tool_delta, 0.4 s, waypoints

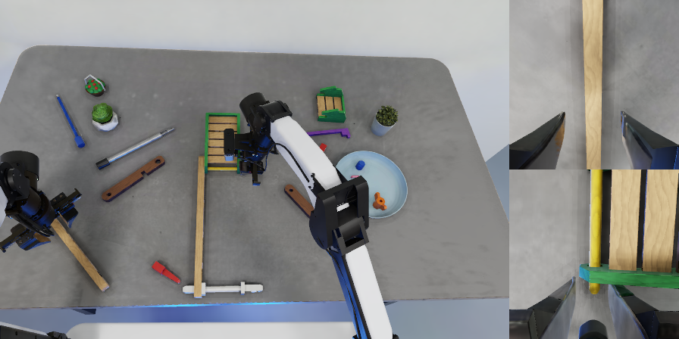R 36 820 453, -26 97 -1, -4 0 100, 25. L -368 779 254, 0 100 0, 70 0 71, 45. Camera 842, 7 88 48, 100 -8 0

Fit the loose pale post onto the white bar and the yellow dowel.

R500500500500500500501 L500500547500500500501
